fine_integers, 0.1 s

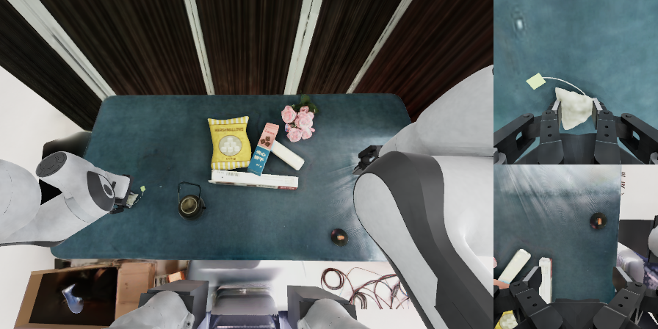R 329 -257 309, 1 -2 -100, -100 -1 -1, 85. L 357 447 21, 0 0 -100, -100 4 0, 35. Camera 183 -10 775, 40 3 -92, 4 -100 -2
32879,-25714,30940,22251,-22054,259,8499,35713,44731,2118,-21758,22658,-8,3523

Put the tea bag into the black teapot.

32878,-25714,30938,22251,-22054,259,8500,35695,44728,2137,-21772,22643,0,3204
